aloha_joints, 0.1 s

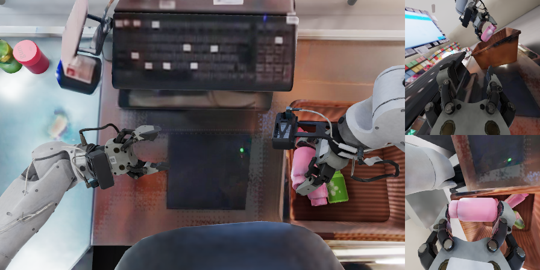R joints -127 30 131 -113 34 -30 71, 293 -196 235, -27 40 -87, 86 -30 -40, 97. L joints 66 -42 -49 -92 92 -29 59, 351 86 218, 8 -98 21, -84 -18 -51, 65. Camera 193 7 958, 24 -1 -97, -4 -100 0
[1.156, -0.731, -0.862, -1.610, 1.609, -0.509, 1.021, 0.54, -2.216, 0.530, 2.295, -1.973, 0.600, -0.528, 1.231, 0.81]

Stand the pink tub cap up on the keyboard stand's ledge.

[1.118, -0.839, -0.812, -1.600, 1.705, -0.441, 1.059, 0.54, -2.291, 0.629, 2.343, -1.933, 0.748, -0.451, 1.103, 0.58]
